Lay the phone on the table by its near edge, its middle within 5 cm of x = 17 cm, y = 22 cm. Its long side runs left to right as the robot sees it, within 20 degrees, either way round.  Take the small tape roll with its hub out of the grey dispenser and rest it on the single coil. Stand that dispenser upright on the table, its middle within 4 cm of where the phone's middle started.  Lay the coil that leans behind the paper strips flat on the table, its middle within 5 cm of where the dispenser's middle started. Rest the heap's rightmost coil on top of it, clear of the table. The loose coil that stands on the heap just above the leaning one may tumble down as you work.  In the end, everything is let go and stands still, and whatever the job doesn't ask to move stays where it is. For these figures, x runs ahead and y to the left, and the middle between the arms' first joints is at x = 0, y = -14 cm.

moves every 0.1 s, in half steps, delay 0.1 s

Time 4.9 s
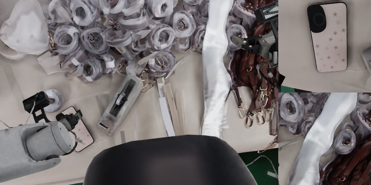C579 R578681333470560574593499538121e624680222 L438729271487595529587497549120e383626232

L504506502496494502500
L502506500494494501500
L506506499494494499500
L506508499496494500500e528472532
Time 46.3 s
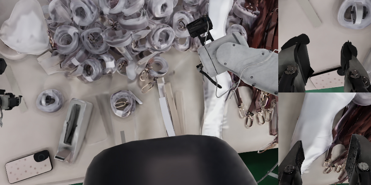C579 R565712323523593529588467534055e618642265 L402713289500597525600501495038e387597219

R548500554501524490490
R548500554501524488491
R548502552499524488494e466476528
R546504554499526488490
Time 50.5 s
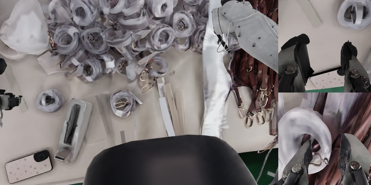C579 R598736351546587518588452502035e600644278 L402713289500597525600501495038e387597219

R500504500500500500466
R500502500500500500478
R502502500500500500484
R500502500500500500484
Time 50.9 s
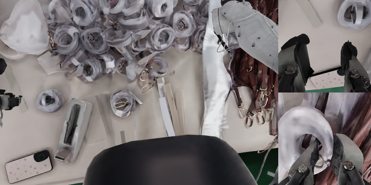C579 R598737351546587518588453502017e600645278 L402713289500597525600501495038e387597219

R500502500500500500484
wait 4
R504482500
R508464499
R524424501
R534396502
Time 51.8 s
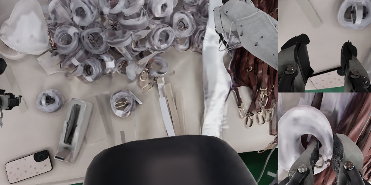C579 R598732351546587518588453503017e602642277 L402713289500597525600501495038e387597219

R526376499
R511374489
R479422473500496504490
R456468461499490508490
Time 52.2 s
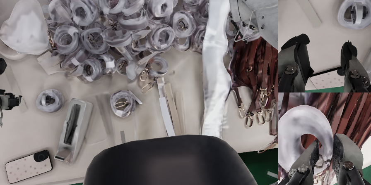C579 R601711349546587518588453503017e609631273 L402713289500597525600501495038e387597219

R444494449497488510490
R462494463497492508490
R460494465497492510490e509476489
R451494458497490510490e510472487
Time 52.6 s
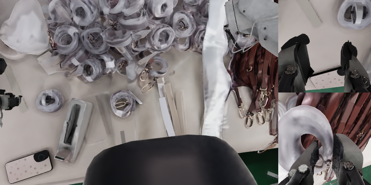C579 R592709341539590519591459510017e613628269 L402713289500597525600501495038e387597219

R447492451497488508490
R462494465497492508490
R460496465497492508490
R450494460497490510490
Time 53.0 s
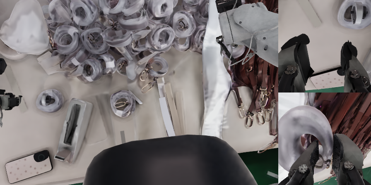C579 R583709333533592520592464517017e614625267 L402713289500597525600501495038e387597219

R439496452497488512490e505482493
R460496467499492508490e501480494
R461498469499492506490
R448500466497490508490
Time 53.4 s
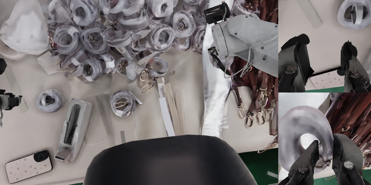C579 R573709325525595520593470523017e615623266 L402713289500597525600501495038e387597219

R437502458495488511490
R453502470497492508490
R453504472497492508490
R441506469497488510490
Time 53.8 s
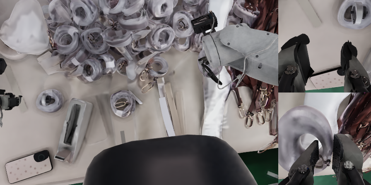C579 R563709319518596519593477530017e615623267 L402713289500597525600501495038e387597219

R432508464497486512490
R453506474497490508490e487496509
R451508476497490508490e484498512
R443510475497490508490
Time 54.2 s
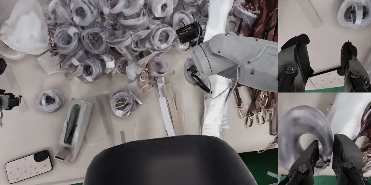C579 R552711313510598518591484537017e612624269 L402713289500597525600501495038e387597219

R431514470497488510490
R450510478497490508490
R450510478497490508490
R440514479497490510490
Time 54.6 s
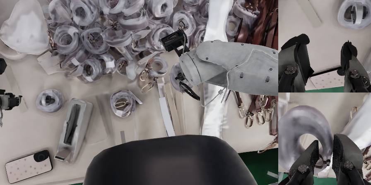C579 R541713309503598517589489544017e609626272 L402713289500597525600501495038e387597219

R429518473495488511490
R450512482497492508490
R452512484497492508490
R440514481497490510490
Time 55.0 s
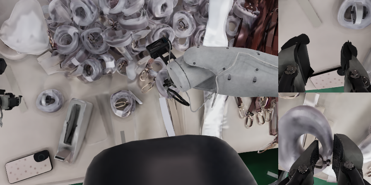C579 R529716305496599515587496550017e604630276 L402713289500597525600501495038e387597219

R430518476495488509490
R450512482497490508490
R450512484497490508490
R440516483497490510490
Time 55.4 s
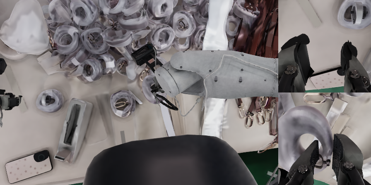C579 R518719301489599513583502556017e599634279 L402713289500597525600501495038e387597219

R428518477495488509490
R452514482497492508490
R452516484497492508490
R442522481497490508490
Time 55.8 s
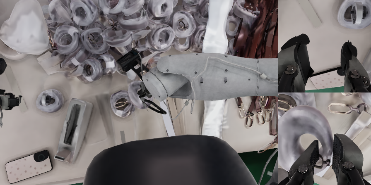C579 R506723298482598510579508561017e592638282 L402713289500597525600501495038e387597219

R432524476497488510490
R457516485497492506490
R477526493
R482534498
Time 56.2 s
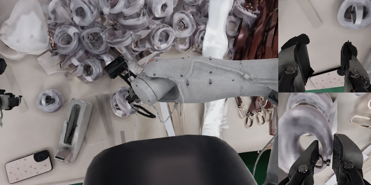C579 R496727295477597507574513566017e586642283 L402713289500597525600501495038e387597219

R484538496
R490528497
R494522499
R494520499
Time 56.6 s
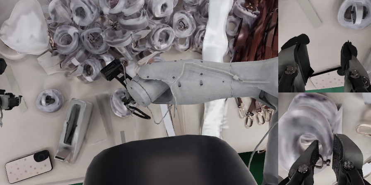C579 R493733294477597507574513565017e583646284 L402713289500597525600501495038e387597219

R494520499
R494516497
R496512500
R496512500
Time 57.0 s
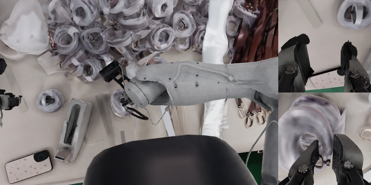C579 R492736294477597506574513565017e581648284 L402713289500597525600501495038e387597219

R496512500
R496514498
R498508500
R500504500500500500516
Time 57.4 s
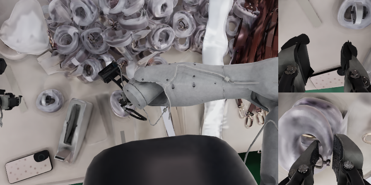C579 R491738294477597507574513565017e580649284 L402713289500597525600501495038e387597219

R502500502500500500516
R502500502500500500514
hold
hold
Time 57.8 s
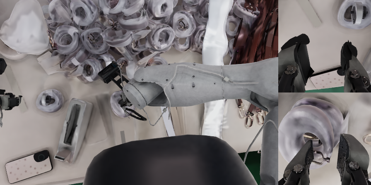C579 R491739294477597506574514566032e580649284 L402713289500597525600501495038e387597219

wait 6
R508466497
R517432494
R528416499
R540422505
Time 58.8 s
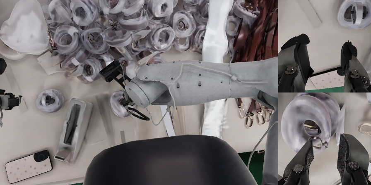C579 R494731293477597506574513565032e583645284 L402713289500597525600501495038e387597219

R547426508
R545426507
R545426507
R547426508
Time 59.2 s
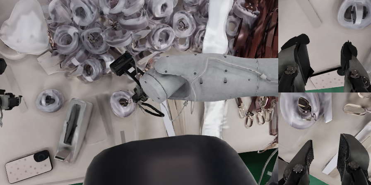C579 R503717294477597506574513565032e593636281 L402713289500597525600501495038e387597219

R528452505
R506482503
R498498496
R498500496
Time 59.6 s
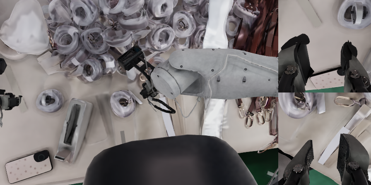C579 R508709296477597507575513565032e599632279 L402713289500597525600501495038e387597219

R498500496
R498500496
hold
hold
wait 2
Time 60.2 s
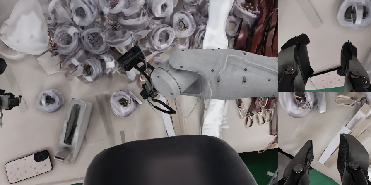C579 R508709295477597507574513565032e599632279 L402713289500597525600501495038e387597219

hold
hold
hold
hold
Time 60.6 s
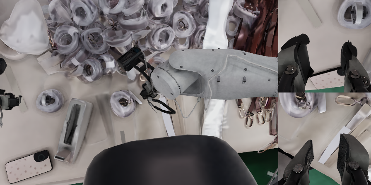C579 R508709295477597507574513565032e599632279 L402713289500597525600501495038e387597219

hold
hold
hold
hold
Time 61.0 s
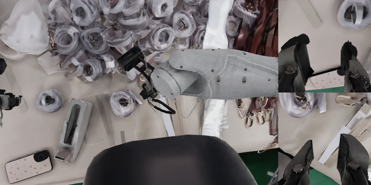C579 R508709295477597506574513565032e599632279 L402713289500597525600501495038e387597219

hold
hold
hold
hold
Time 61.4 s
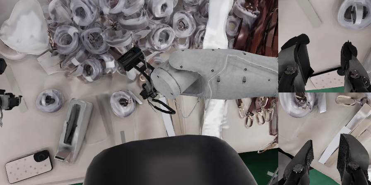C579 R508709295477597506574513565032e599632279 L402713289500597525600501495038e387597219

done
